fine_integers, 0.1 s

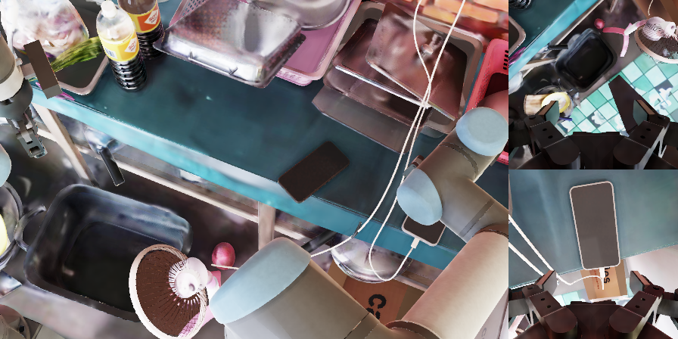R 543 -392 128, 0 1 -100, -30 -96 -1, 85. L 333 301 301, -1 1 -100, -66 -75 0, 85. Camera -2 -239 1253, 39 15 -91, 37 -93 0
54322,-39233,12816,-30996,4695,-1,8500,33262,30146,30145,-29348,11146,155,8493

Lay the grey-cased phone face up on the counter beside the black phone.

58438,-41022,4264,-31318,2596,15,8500,33252,30151,30129,-29348,11146,162,8493
